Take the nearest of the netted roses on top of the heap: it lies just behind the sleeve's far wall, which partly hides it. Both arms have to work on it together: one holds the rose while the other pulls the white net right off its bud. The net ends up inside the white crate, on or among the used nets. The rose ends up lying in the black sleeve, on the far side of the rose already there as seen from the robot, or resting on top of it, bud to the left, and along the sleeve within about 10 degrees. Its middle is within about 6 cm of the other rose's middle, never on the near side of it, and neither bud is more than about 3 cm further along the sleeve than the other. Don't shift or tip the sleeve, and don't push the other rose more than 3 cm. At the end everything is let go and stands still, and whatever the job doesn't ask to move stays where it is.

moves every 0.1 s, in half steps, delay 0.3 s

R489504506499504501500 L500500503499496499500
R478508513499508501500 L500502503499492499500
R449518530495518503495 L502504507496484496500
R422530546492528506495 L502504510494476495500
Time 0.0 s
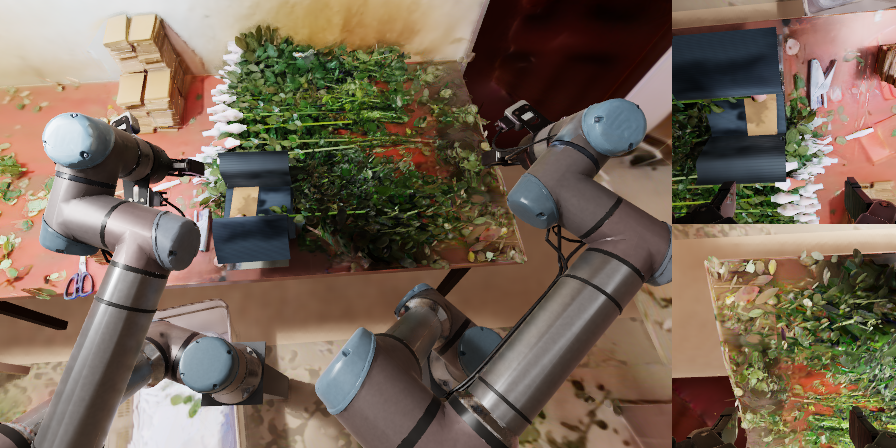C563 R589665379497588548400499497088 L409664371500589546400500500087

R385542566486542509490 L502506515492464491493
R355554582484552512490 L504506520491454489493
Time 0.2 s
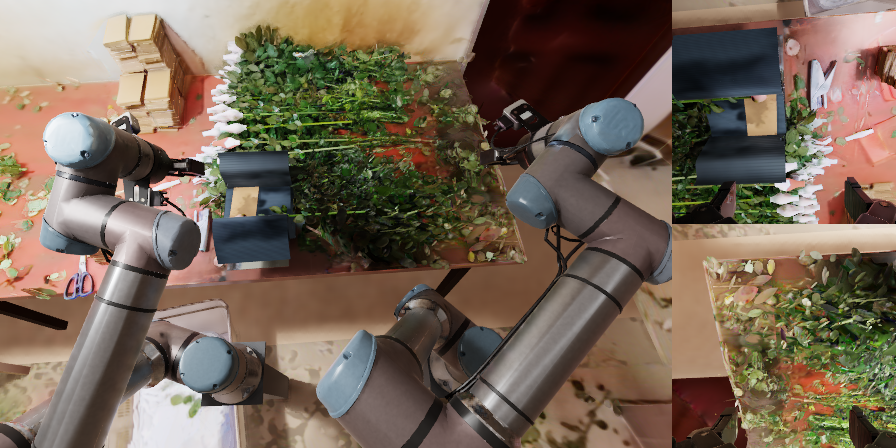C563 R588665379498588547400498498088 L409665371500589546400500498087

R331562596482560514488 L504508525488442487489
R316564604481566515489 L504510528485434484489
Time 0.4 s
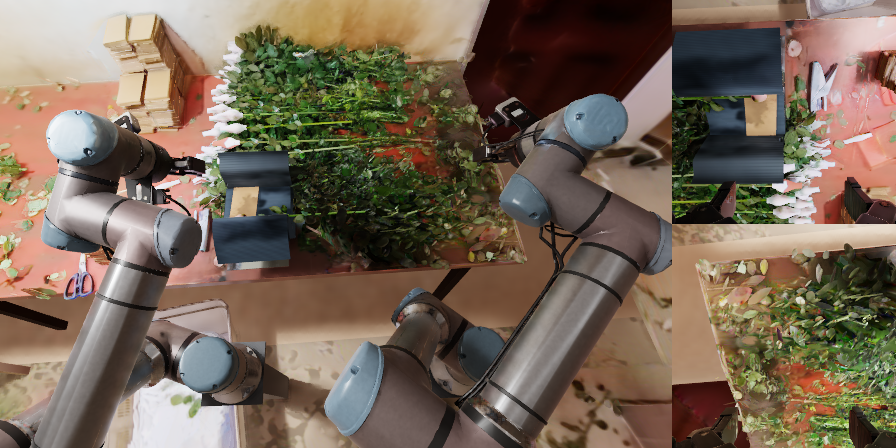C563 R584666381499589546400497503086 L409665371499590544400501494087

R307566609481568515488 L506512529483428483488
R301568609481570515489 L505512531483426483492
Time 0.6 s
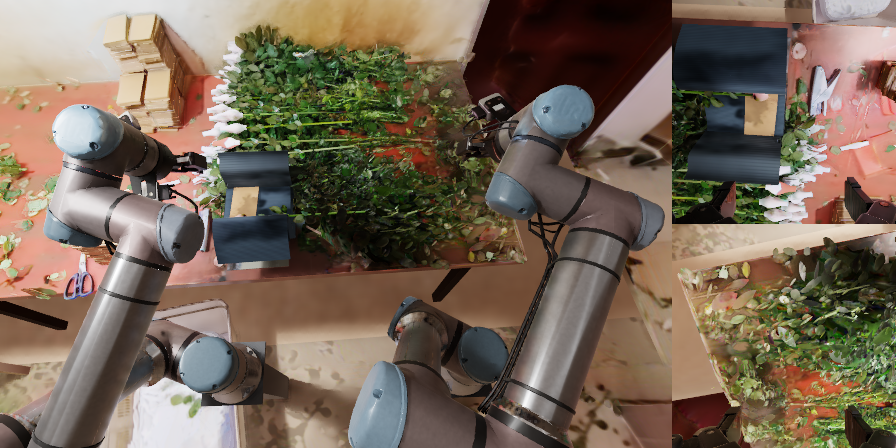C563 R576670386501591542401495513081 L409665373497590543401503485086

R300568611481570515489 L505514531483424483489
R298570609481570515489 L506514532483424483491
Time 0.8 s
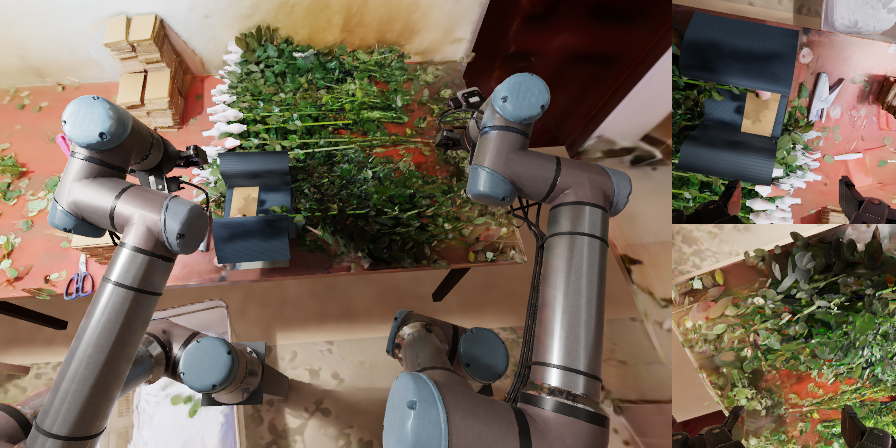C563 R566674392503592538404493527075 L410666374494592539404506472079

R298570609480570514488 L506514532483422483489
R298572609478570515489 L506514532483422483491
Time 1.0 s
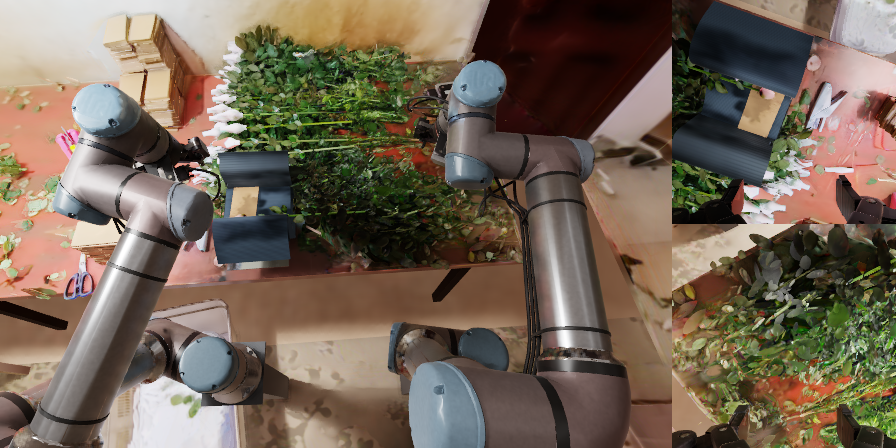C563 R554678399505594533409491541070 L410667376492593535410508457076

R298572609478570515488 L506512532482422481489
R299572608478572515489 L506512532483422480491
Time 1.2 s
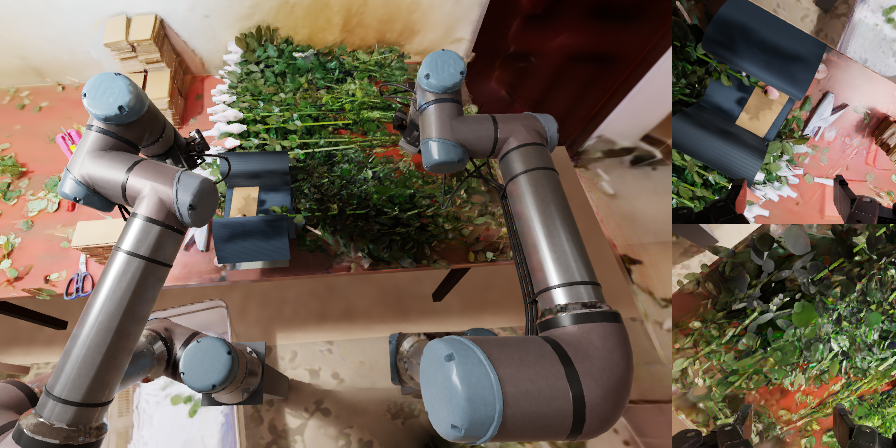C563 R543682406507596529416490554065 L410668378490595530418510443072

R301574606478570515488 L506512532483422480489
R304576606478570515489 L506514532482422481491
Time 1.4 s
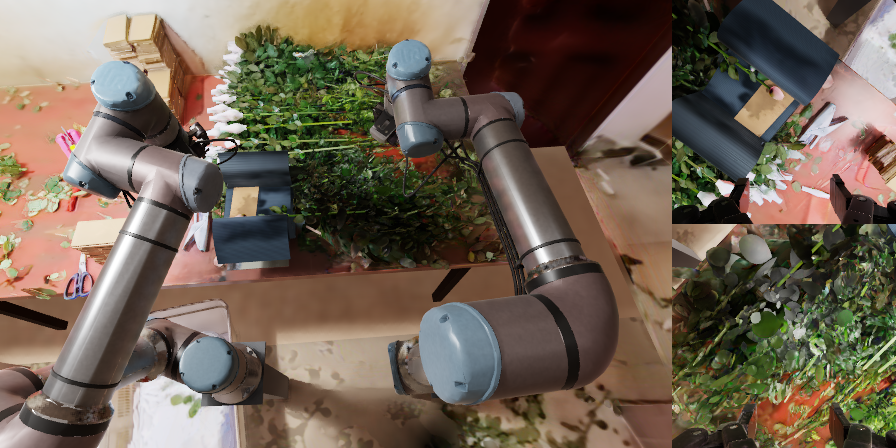C563 R531686412507597523425490566059 L411669380489596525429510431067

R310586602480566514488 L507514531483422483489
R319594598481564515489 L507514531483422483491
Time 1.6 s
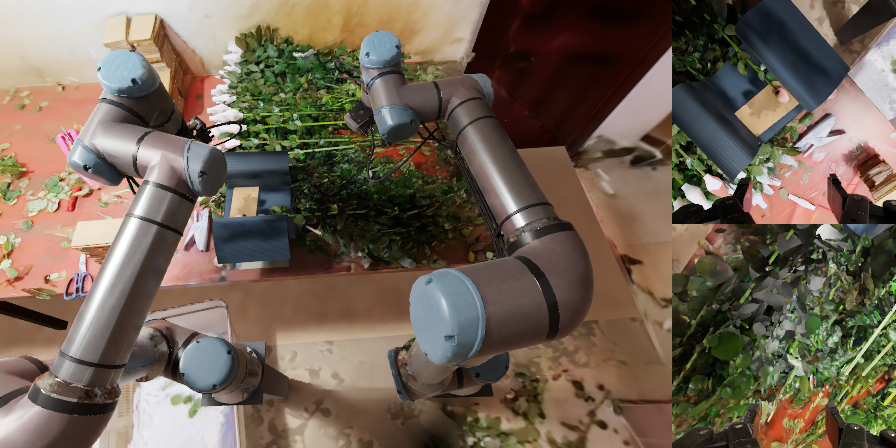C563 R519690419507598518436491577053 L411669382490597520441510420063

R335608589484558512490 L506512529483426483489
R352622579484552512491 L506512529483428483492
